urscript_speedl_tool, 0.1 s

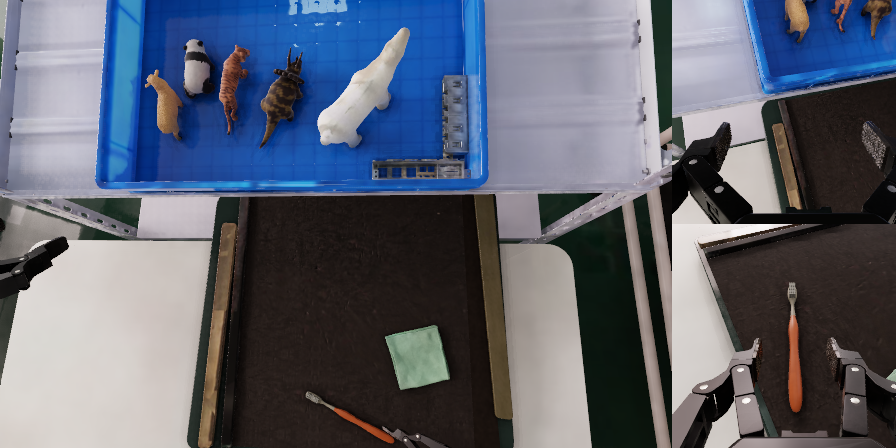R -3 792 -199, -79 48 38, 44 0 90, 52. L -390 437 108, 29 70 65, 95 -15 -26, 98. Camera 895, -10 97 24, 99 10 0

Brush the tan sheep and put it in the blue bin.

speedl(in_tool([0.123, -0.016, -0.159, 0.07, 0.08, 0.01]), a=5) # right
rq_move(14) # right
speedl(in_tool([0.000, 0.000, 0.000, 0.00, 0.00, 0.00]), a=5) # left
rq_move(1) # left
